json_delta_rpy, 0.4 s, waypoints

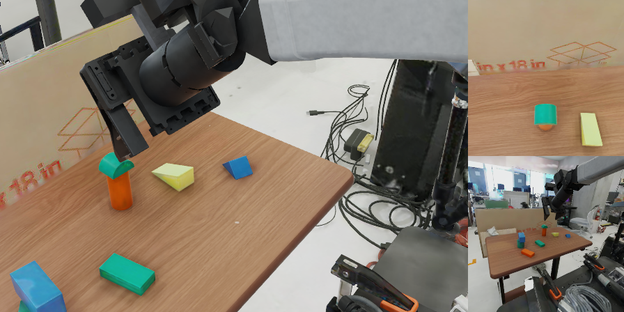R 579 -17 139, 75 -4 -66, -5 -100 1, 73. Camera 162 346 526, 50 -62 -60, -78 -62 0

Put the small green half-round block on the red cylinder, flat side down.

{"done": true}
